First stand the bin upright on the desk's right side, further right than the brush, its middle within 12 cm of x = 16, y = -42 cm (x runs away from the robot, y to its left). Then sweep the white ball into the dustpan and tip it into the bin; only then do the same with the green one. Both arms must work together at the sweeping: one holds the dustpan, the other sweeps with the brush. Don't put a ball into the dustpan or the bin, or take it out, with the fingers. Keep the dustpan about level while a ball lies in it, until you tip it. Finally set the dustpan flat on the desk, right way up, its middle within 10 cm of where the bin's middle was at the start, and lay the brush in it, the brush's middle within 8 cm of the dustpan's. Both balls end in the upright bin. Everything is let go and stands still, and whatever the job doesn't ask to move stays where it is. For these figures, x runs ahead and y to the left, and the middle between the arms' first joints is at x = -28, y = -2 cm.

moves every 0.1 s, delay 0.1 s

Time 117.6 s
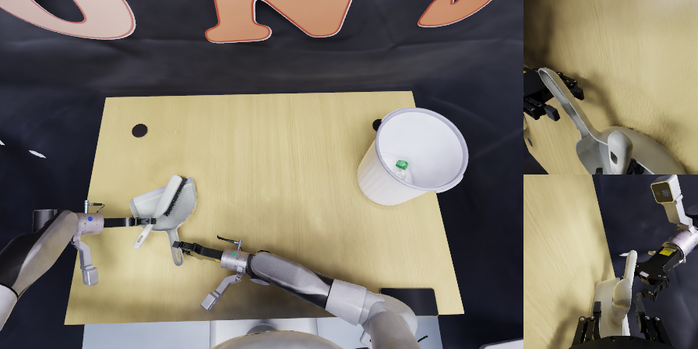C570 R435730275403511522493402518043e570701231 L411728294566572519425566511038e373635218

R509500499 L491486499
R509500498 L492486499503500499500
R508500498 L493488500503499499500
R508498499 L494487500504499499500
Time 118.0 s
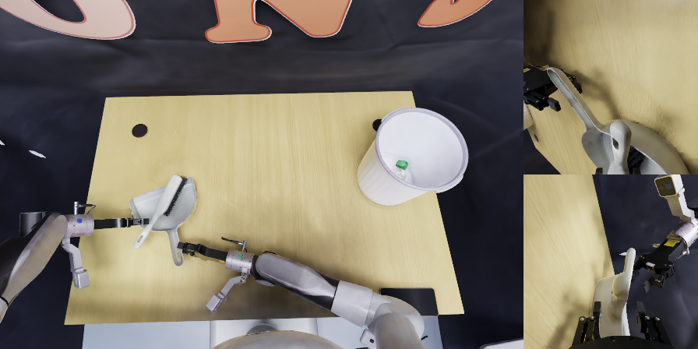C570 R438730274403511522493402518043e573700230 L408724293567571521426566513038e372634214

R508495500 L495485499505500498500
R509495500 L495484499505500498500
R509495500 L495485500505500498500
R508495500 L496485500506500498500
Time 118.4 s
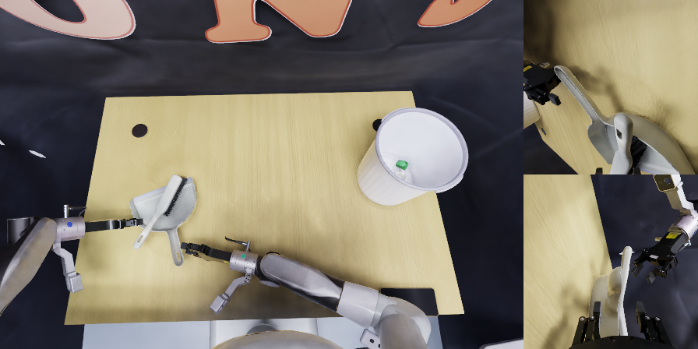C570 R442727274403511521493402518043e577700230 L405718292569568526428567517038e371634208

R507496500 L496488500505500499500
R513486501 L495485499506500498500
R519476501 L494481499508500498500
R515481502 L495487499505500499500
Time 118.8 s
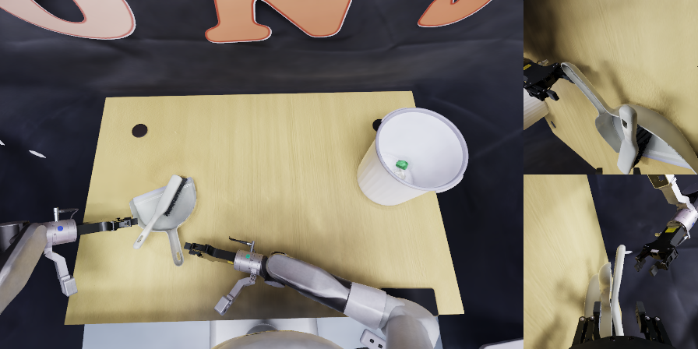C570 R445723273403511521493402519043e581699229 L403713291570564531429567522038e370634204

R507493502 L499494501
R504497501 L501498501
R504497501 L500498501
R504497501 L500498501
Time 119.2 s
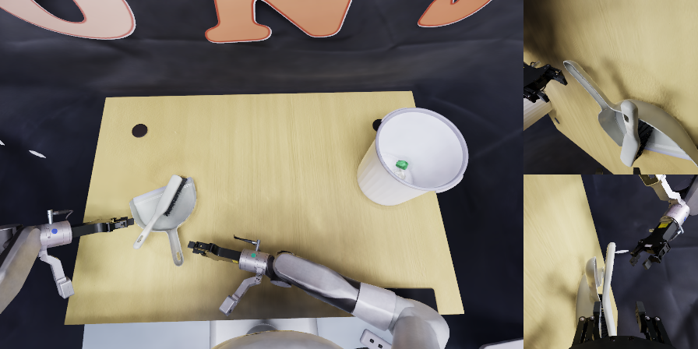C570 R448719273403511521493402518043e585697229 L403711291570563533429567524038e370634201

R503497501 L500498501
R503497501
R503497502
R503498502
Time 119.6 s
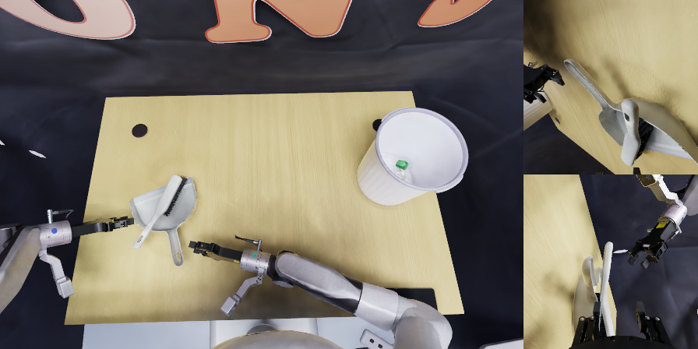C570 R449717273403511521493402518043e586696229 L403711291570563533429567524038e370634201

R502499501
hold
hold
hold
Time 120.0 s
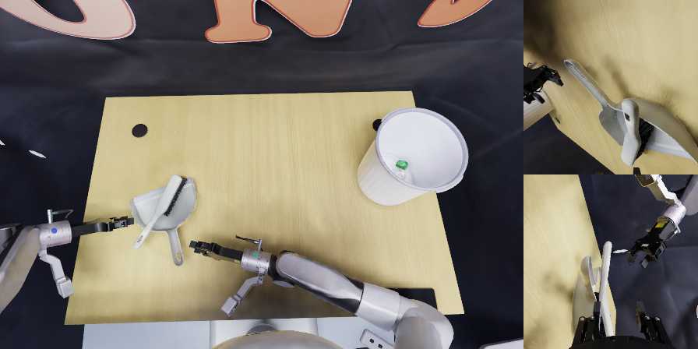C570 R450717273403511521493402518043e586696229 L403711291570563533429567524038e370634201

hold
hold
hold
hold
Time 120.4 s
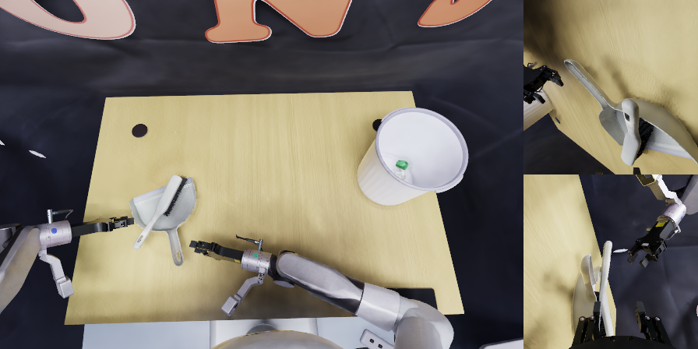C570 R450717274403511522493402518043e586696229 L403711291570563533429567524038e370634201

hold
hold
hold
hold
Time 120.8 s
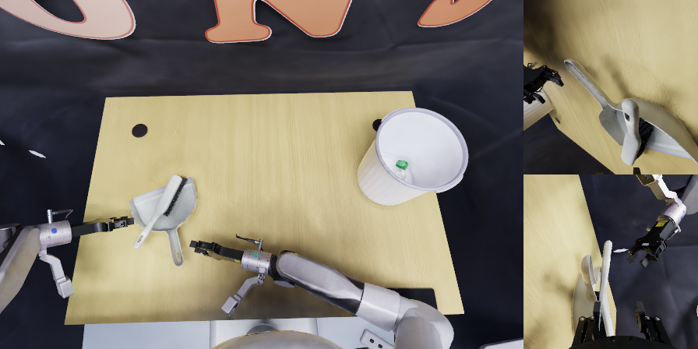C570 R450717274403511522493402518043e586696229 L403711291570563533429567524038e370634201

hold
hold
hold
hold
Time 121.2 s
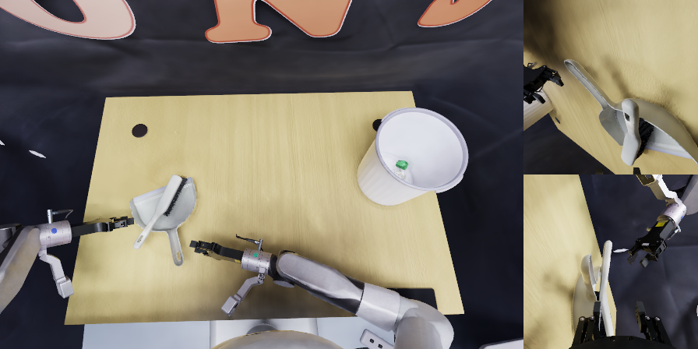C570 R450717274403511522493402518043e586696229 L403711291570563533429567524038e370634201

done
